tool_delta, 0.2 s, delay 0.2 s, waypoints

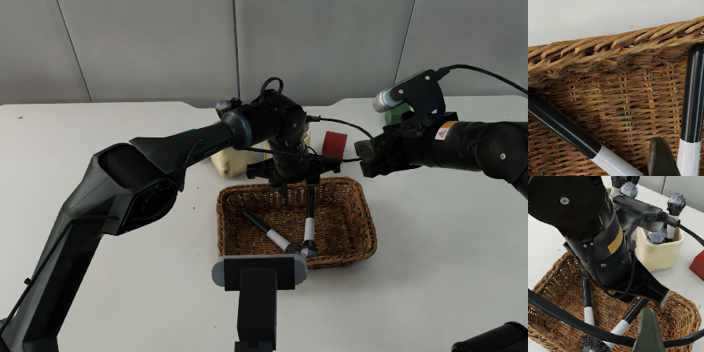R 164 500 510, -46 60 66, 82 0 57, 50. L 63 711 596, 17 97 16, 98 -17 -6, 39. Camera 834, 0 75 66, 100 0 0

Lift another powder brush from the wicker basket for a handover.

R502498497501500500500 L503513509502501502501
